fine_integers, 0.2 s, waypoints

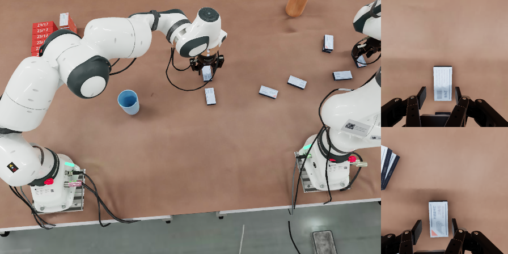R 409 -796 35, -1 -1 -100, 13 -99 1, 58. L 388 -104 37, -2 -2 -100, 4 -100 2, 58. Camera -277 4 1184, 34 -2 -94, -8 -100 -1
40866,-79555,3513,31209,2094,-118,5849,38830,-10385,3677,31254,596,-334,5850

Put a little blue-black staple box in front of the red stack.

40888,-79656,3262,31313,2141,-11,5827,39380,-10684,3267,31417,664,-18,5797
